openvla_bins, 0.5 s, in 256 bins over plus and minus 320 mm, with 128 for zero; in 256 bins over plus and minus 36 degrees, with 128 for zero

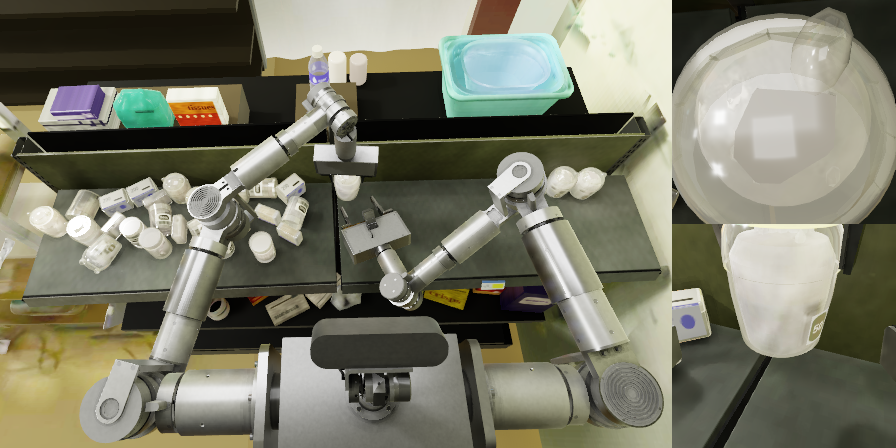R 60 -47 1092, -34 -70 63, 93 -33 14, 80. L 30 -124 1109, 4 26 96, 100 5 -6, 73. Camera 1086, -2 -45 -89

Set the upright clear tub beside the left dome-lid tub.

124 118 137 129 128 129 254 128 128 128 128 128 128 215
